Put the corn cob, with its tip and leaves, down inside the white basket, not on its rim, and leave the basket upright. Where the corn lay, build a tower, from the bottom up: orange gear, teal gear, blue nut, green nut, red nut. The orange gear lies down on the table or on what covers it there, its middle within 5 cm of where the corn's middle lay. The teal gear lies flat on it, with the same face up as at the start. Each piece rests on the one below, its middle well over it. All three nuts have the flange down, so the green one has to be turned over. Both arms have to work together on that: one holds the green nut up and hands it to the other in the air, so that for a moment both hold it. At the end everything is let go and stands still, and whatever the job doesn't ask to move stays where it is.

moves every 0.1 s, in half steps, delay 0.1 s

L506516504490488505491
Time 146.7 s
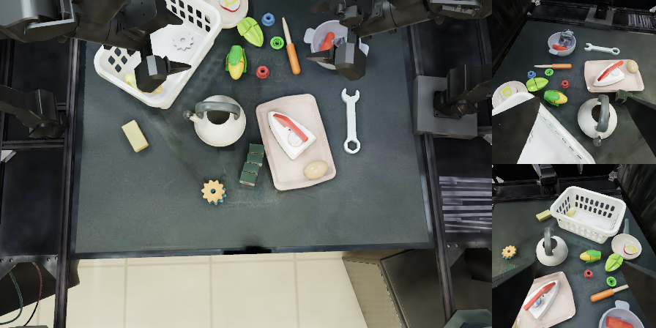C578 R525663344423564508510500599087 L471667342573567515521499402086

L511532509479478510492
L521552514467458517500
L529564518460444521500
L532572521458434523500
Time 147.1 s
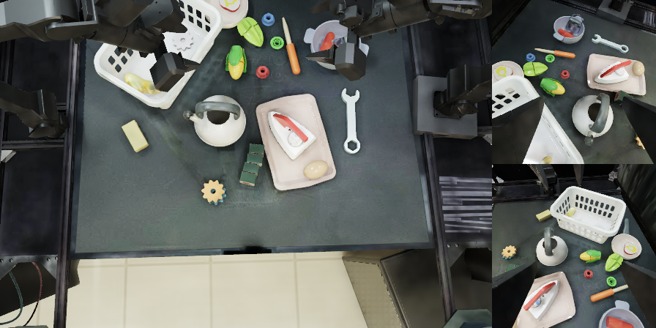C578 R525663344423564508510500599086 L474675344563575518541486410079

L534574521460430523500
L536572521466426523500
L536568521472424524500
L535562519480422521500
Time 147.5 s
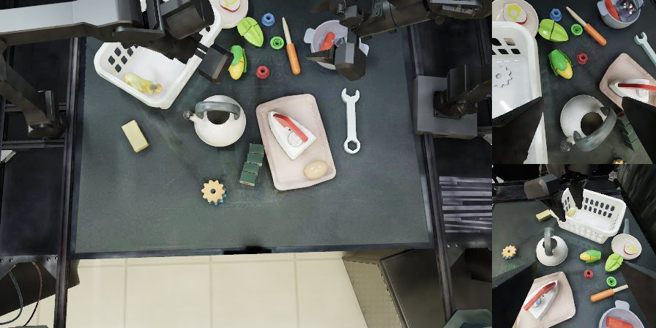C578 R525663344423564508510500599086 L480691348538589523582479446078

L531558516486420521500
L531562518493418517500
L528570520499418518500
L526578524505426514500
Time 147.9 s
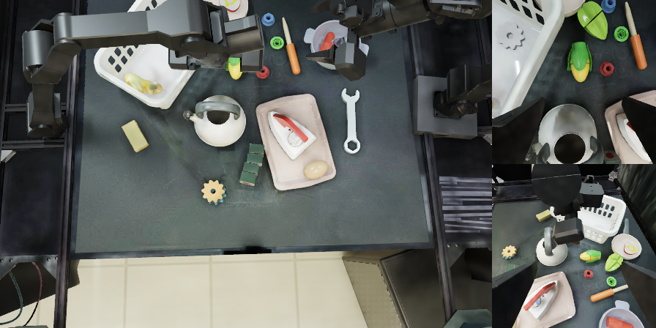C578 R525663344423564508510500599086 L486706352506595531599491507078

L524584526507432511500
L518570524507452507500
L513554519508466505500
L505526510504486502500
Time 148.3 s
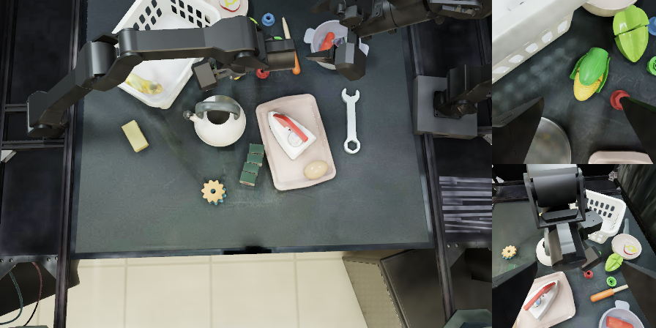C578 R525663344423564508510500599086 L489719355488593536592496540078

L502508504
hold
hold
hold
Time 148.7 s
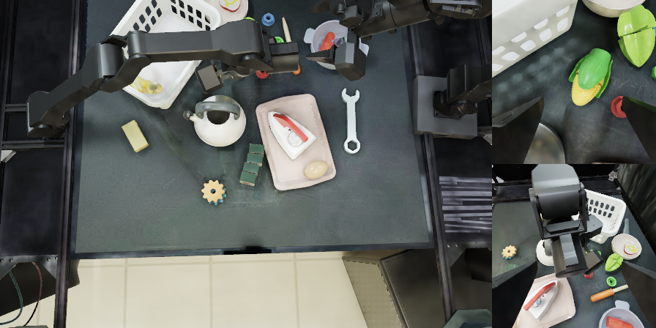C578 R525663344423564508510500599086 L489722356486592536590497543078

hold
L504510506500504500500
L507522513500508500500
L507528519500510500500
L507528519502510500500
L503526518
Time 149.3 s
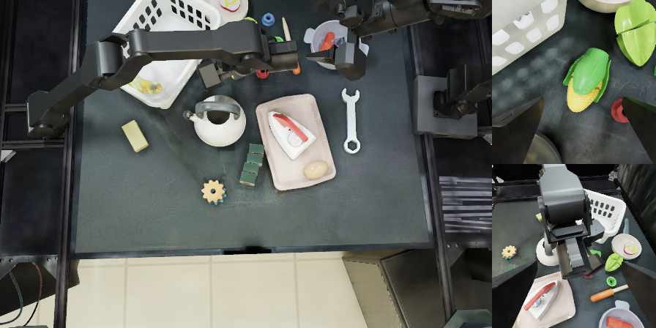C578 R525663344423564508510500599086 L490726359488592537592497538078

L501528516
L499528518500498500500
L499530518500496500500
L499528516
